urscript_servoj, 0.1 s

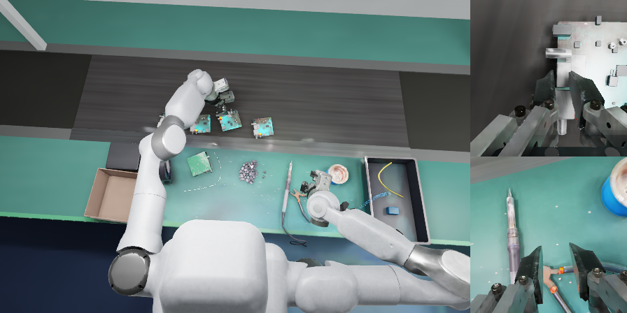R joints 50 2 -113 137 119 -11 57, 349 -309 114, 45 -7 -89, -15 -99 0, 28. L joints 158 91 -67 -21 -83 16 55, 694 52 30, 10 -33 -94, -95 -32 1, 15. Camera 62 -25 1263, 32 2 -95, 6 -100 0
servoj([0.8778, 0.0376, -1.9672, 2.3897, 2.0831, -0.1922, 1.0029]) # right
rq_move(174) # right
servoj([2.7570, 1.5864, -1.1644, -0.3589, -1.4418, 0.2813, 0.9525]) # left
rq_move(212) # left

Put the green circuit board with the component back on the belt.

rq_move(172) # right
servoj([2.8414, 1.5980, -1.3031, -0.2424, -1.2852, 0.2732, 0.9750]) # left
rq_move(255) # left
